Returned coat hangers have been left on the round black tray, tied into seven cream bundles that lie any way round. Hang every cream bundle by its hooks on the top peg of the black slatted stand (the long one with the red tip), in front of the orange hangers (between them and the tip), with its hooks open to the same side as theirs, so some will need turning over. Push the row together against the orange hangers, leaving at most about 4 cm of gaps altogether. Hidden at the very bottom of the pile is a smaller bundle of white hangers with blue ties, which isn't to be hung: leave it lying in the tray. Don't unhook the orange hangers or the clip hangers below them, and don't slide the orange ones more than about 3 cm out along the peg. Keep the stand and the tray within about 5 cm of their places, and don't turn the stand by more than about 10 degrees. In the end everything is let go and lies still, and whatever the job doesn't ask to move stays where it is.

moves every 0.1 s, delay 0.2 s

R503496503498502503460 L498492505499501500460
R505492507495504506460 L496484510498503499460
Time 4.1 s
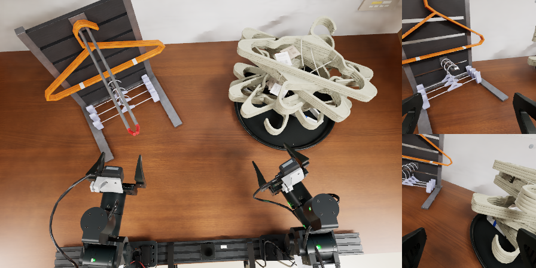C569 R542679306454510588586482547095 L444676305507505600600505493095

R508486510493506509474 L494470513498506498474
R510477511493507512491 L495450512501509498491
R511472510496508511495 L500446509503511498500
R511472509496508512500 L503446503504513498500
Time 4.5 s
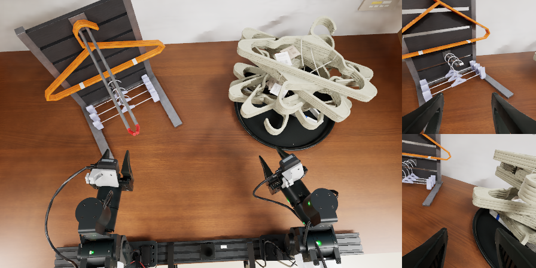C569 R543681308455516588588490547049 L440675308505512599600504494049

R512472509495509513500 L502446497504514498500
R513472509494510513500 L500443494503514498500
R513474508494510514500 L502441490504515499500
R513474507494511514500 L504442487504516499500
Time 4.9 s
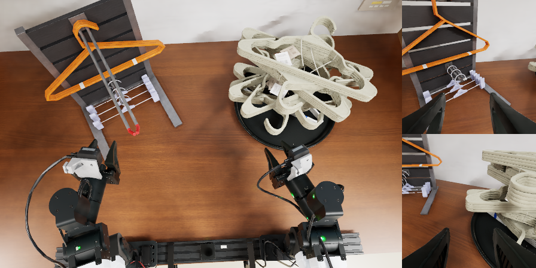C569 R545675311459518590591503541046 L435662310510513599599499490047

R514474506494511514500 L504443485504516500500
R511478505497509511500 L509456489505514501500
R511477504497509511500 L509457488505515501500
R512478503495510512500 L505455485504514500500
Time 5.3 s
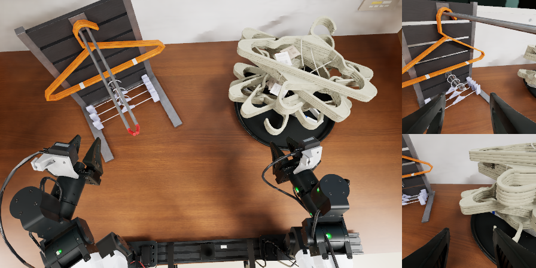C569 R548671313465522591593517531046 L432648307518513598598495483047

R513475504495510513500 L500450485505512501500
R516472504495513515500 L503448484506514502500
R518472504493514517500 L503448483506514501500
R519471505493516519500 L505460487507512503500
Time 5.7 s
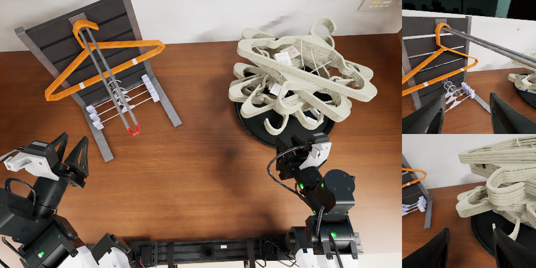C569 R551668313470527592593530522046 L429637304525512596597490476047

R520470506493517520500 L509473491507510505500
R519472506493517520500 L512484494505508504500
R520473507493518520500 L508486495504505504500
R519474508493518520500 L506487496503503504500
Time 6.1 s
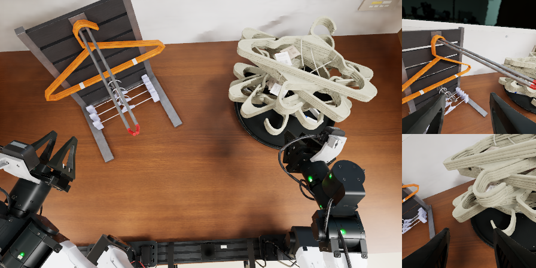C569 R556663315477533592589545506046 L428630301532509594594489469047

R520474510493518520500 L505487497503503504500
R520475512493518520500 L503490498503502503500
R520475513494518520500 L501495499
R519476514494518520500 L500498500
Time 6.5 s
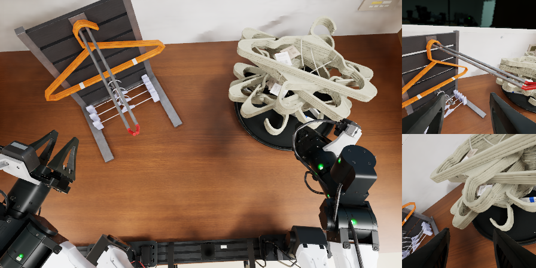C569 R562658317487542590576562482046 L430627300535508593593492465047

R518477515494519519500
R518477516494519519500
R518478516495519519500
R519478516495519519500
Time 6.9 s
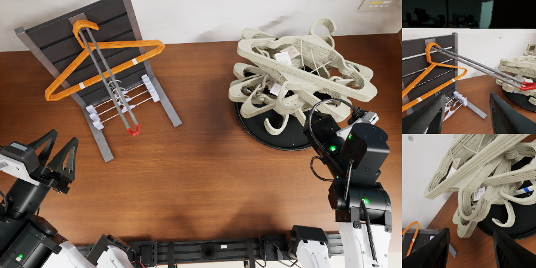C569 R567655322493551586559572462046 L430626300536507593593494464047

R518479515495519519500
R517477515496519518500
R516478516496519518500
R516480516495519518500
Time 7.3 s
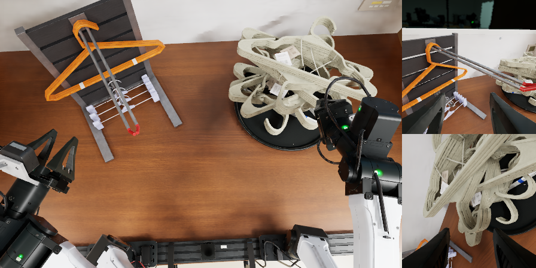C569 R572653328497561579536575444046 L430626300536507593593493464047

R517481516495520518500
R516481516495520517500
R516481516496520517500
R515483516496520517500
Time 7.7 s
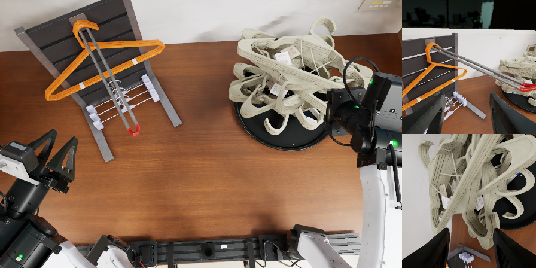C569 R576650332498568574514573433046 L430626300536507593593493464047

R514484515496519516500
R510486512498514512500
R509487511499512510500
R507488509499510509500
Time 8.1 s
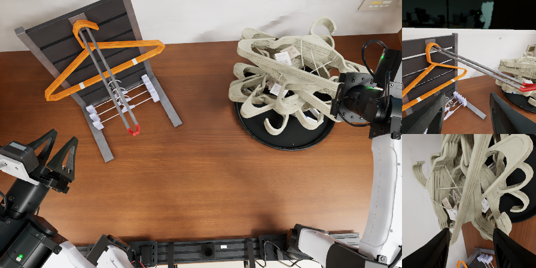C569 R580648337500575566486565426046 L430626300536507593593493464047

R507489509499510509500
R506490508500509508500
R506490508500509508500
R505490508499509509500
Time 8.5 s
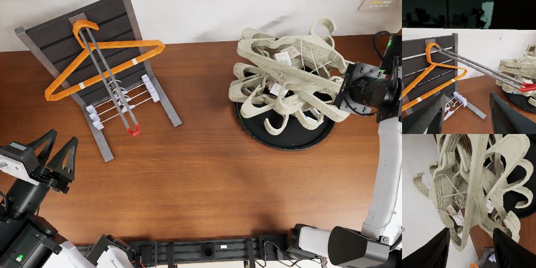C569 R583646340500578562472560425046 L430626300536507593593493465047

R505490508500507508500
R503491506501505505500
R501492503502503503500
R500492502
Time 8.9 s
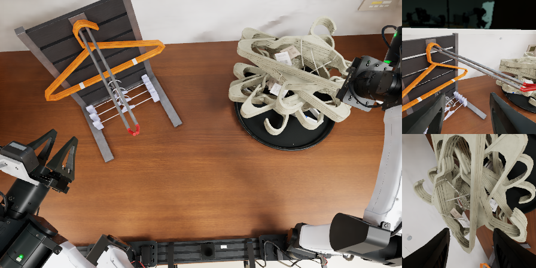C569 R584646342499580560463555426046 L430626300536507593593493465047

R500492502
R501492502
R501495501
R501498501
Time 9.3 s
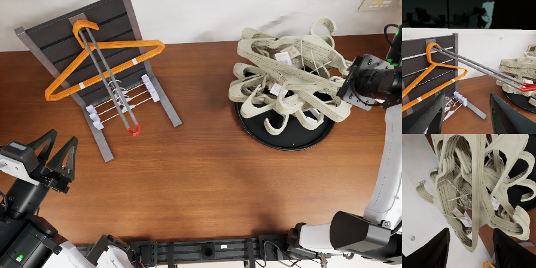C569 R584645342498579561460555427046 L430626300536507593593493465047

hold
hold
hold
hold
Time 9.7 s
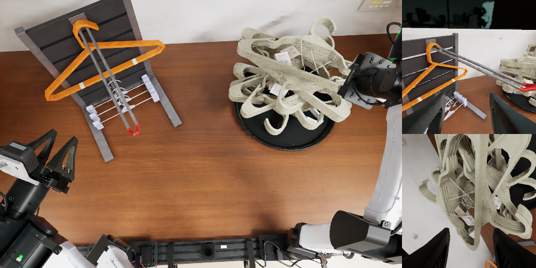C569 R585644342498579561459556428046 L430626300536507593593493465047

R500505505496500500500
R500511509492500501500
R500520516488500502500
R500525520485500502500
R499527522484500502500
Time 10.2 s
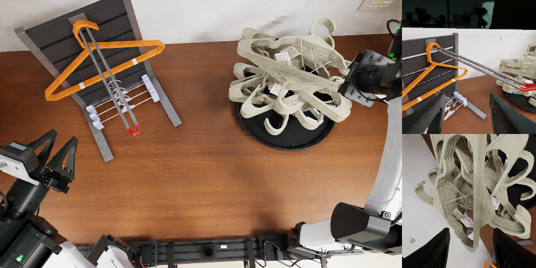C569 R585646344497582556458550424046 L430626300536507593593493465047

R498529523484500501500
R498528519487500500500
R498525515490500499500
R498516508494500498500
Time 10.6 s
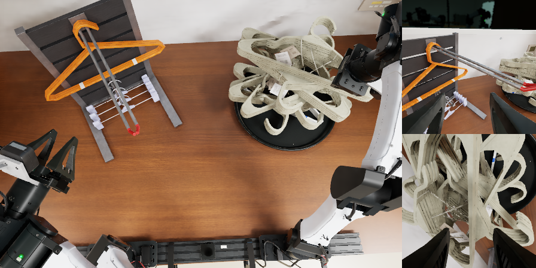C569 R585656350492592539456532416046 L430626300536507593593493465047

R498513506497500498500
R498512505498500498500
R498515504498500498500
R497516503497499498500
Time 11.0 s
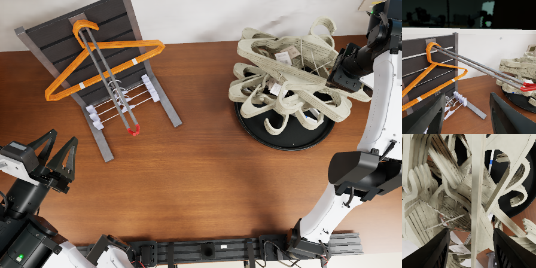C569 R585661354491594534455527415046 L430626300536507593593493465047

R497516501496499498500
R497514501497499498500
R497517502497499498500
R497517502497499498500
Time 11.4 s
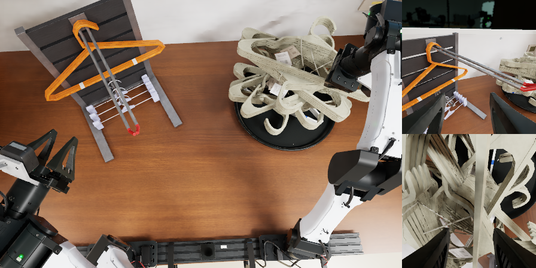C569 R585663355492594533455526415046 L430626300536507593593493465047

R497516501
R497513501
R497509499
R496506499
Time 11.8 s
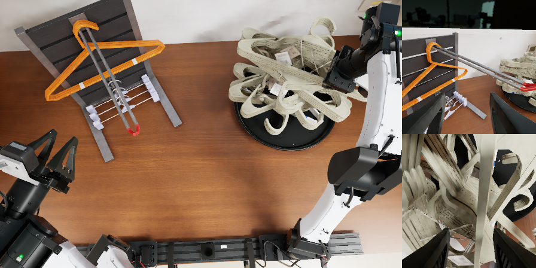C569 R585667356492594532455526414046 L430626300536507593593493465047

R497506499499500498488
R497506499499500498488
R497505498499499498494
R497501498
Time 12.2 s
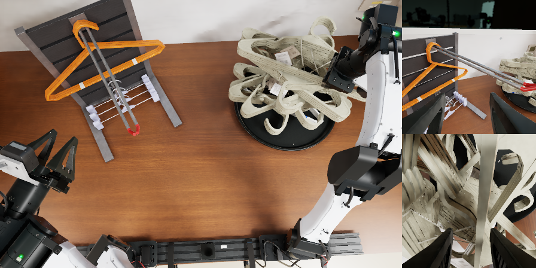C569 R585668356492594532455525414037 L430626300536507593593493465047

R499497498
R500495498
R500495499501500499466
R500495499501500500466
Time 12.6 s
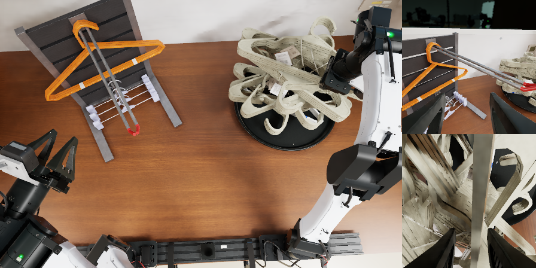C569 R584670356492595530456524414034 L430626300536507593593493465047

R500497500501500500490
R500498500501500500495
R499498500501500501495
R499497500501500501495
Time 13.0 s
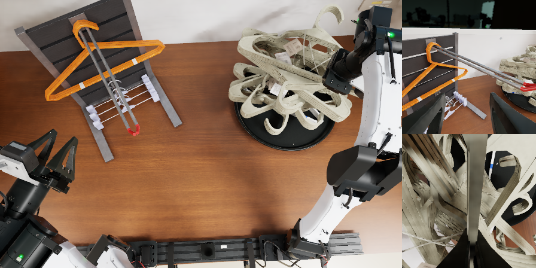C569 R585670356494595530456525414005 L430626300536507593593493465047

R499497500
R499497500
R499497500
R499498500
R499498500
R500498500
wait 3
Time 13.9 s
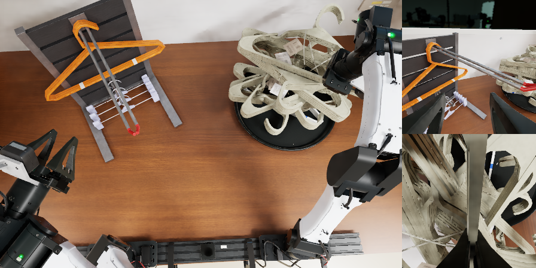C569 R585669355494595531456525414005 L430626300536507593593493465047

R500490501
R499481501
R497471502503498499495
R494474506505497498495
R482485501507494497495
R472489497510491495495
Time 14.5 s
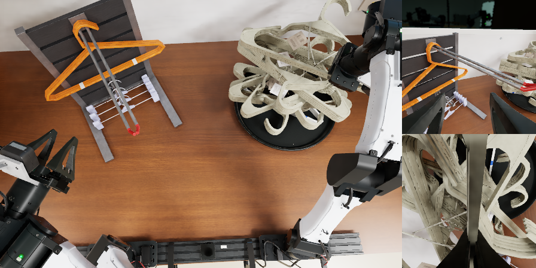C569 R584659353495594535456529415005 L430626300536507593593493465047

R475492493507492496495
R473489486509492495495
R471493487511492494495
R469499484509492494495
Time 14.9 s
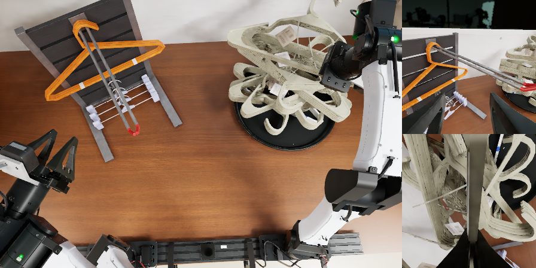C569 R576654353494589544463539416005 L430626300536507593593493465047

R467501482509492494495
R469503483510493493495
R469506483509494493495
R469507483509495494495
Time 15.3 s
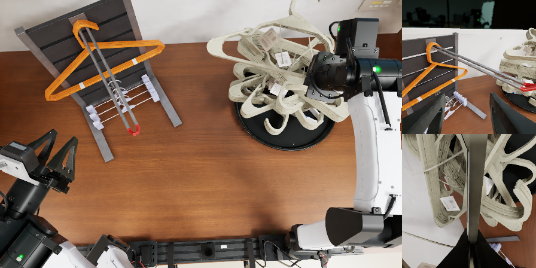C569 R564652347492582557475553419005 L430626300536507593593493465047

R470508483510496494495
R473508484510497494495
R473509483511497494495
R473509484511497494495
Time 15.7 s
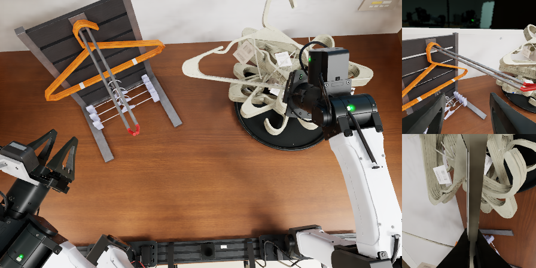C569 R550652340488574567486565425005 L430626300536507593593493465047

R475510484510497495495
R475510485511497495495
R475510484512498494495
R477510485511498494495
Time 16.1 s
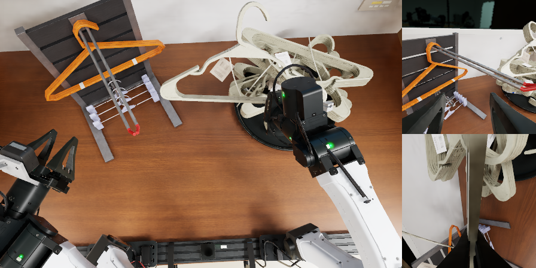C569 R539653334484565574495575434005 L430626300536507593593493465047

R478511485511499495495
R478512484513499495495
R481512485512499495495
R484514484512499496495
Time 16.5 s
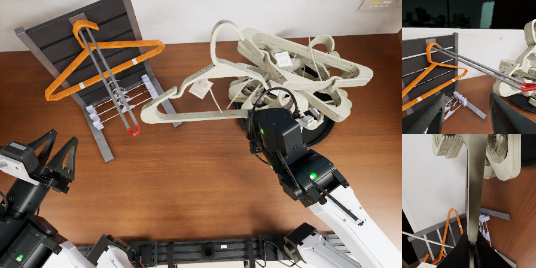C569 R528655326477554581503584445005 L430626300536507593593493465047

R484515482513499497495
R487516483512499496495
R487519483512498496495
R487521482513498497495
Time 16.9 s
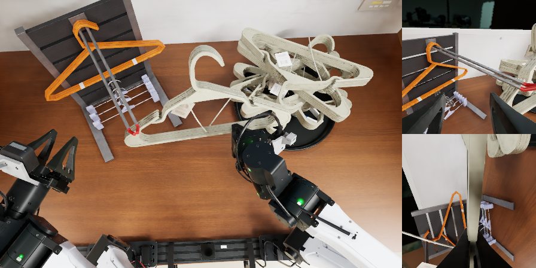C569 R517659317467539586506592461005 L430626300536507593593493465047

R487522482511497496495
R486525482511497496495
R484525483511497498495
R485525484509497497495
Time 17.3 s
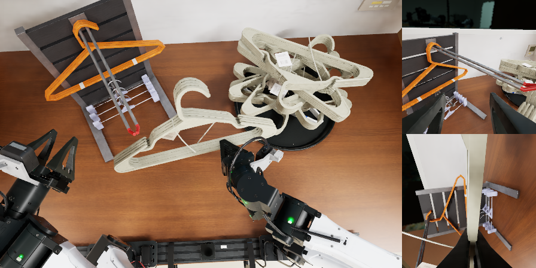C569 R510664309458525587506597475005 L430626300536507593593493465047

R482528486508496496495
R476529487508495497495
R480526490506496495495
R477527493505496494495
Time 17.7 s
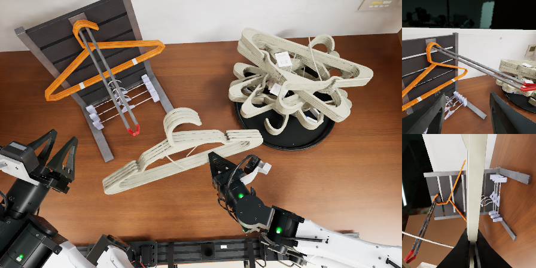C569 R502668302448510585499599488005 L430626300536507593593493465047

R474522495506495496495
R475520496504496496495
R477522498503496493495
R478517500503496495495
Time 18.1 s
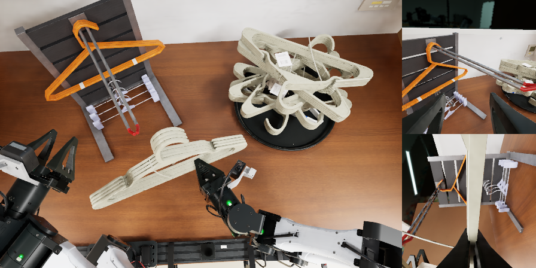C569 R493672299442502582496600495005 L430626300536507593593493465047

R478513501503496496495
R479510501502496497495
R480503502502497498495
R481498504
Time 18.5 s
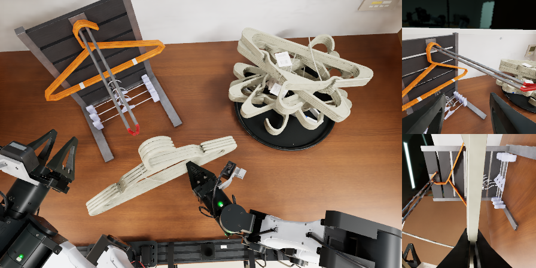C569 R488677299439501579499600498005 L430626300536507593593493465047

R483496505501498500495
R484496506
R485497506
R485499507501499499495
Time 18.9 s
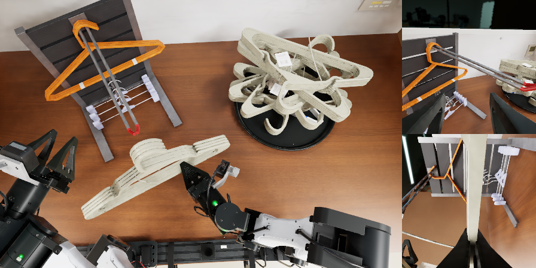C569 R484677299436501577500600499005 L430626300536507593593493465047

R488502506
R491503506
R493502505
R494501506
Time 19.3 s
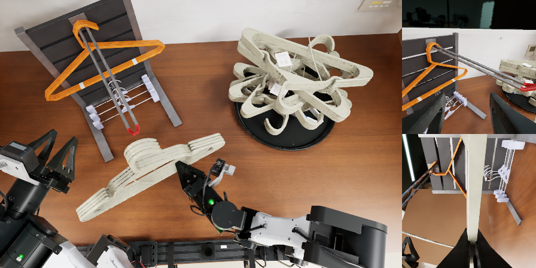C569 R481676299435500576499600499005 L430626300536507593593493465047

R494501506
R494501506
R496500504
R498499503
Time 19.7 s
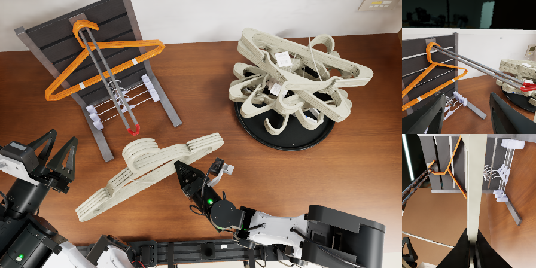C569 R481676300435501576500600499005 L430626300536507593593493465047

R499499502
hold
hold
hold
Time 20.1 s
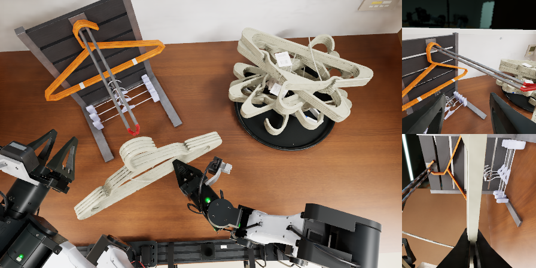C569 R480676300435501576500600500005 L430626300536507593593493465047

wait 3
R499500503500500501495
R498500505499500502495
R497500507
R497500504
R496500504
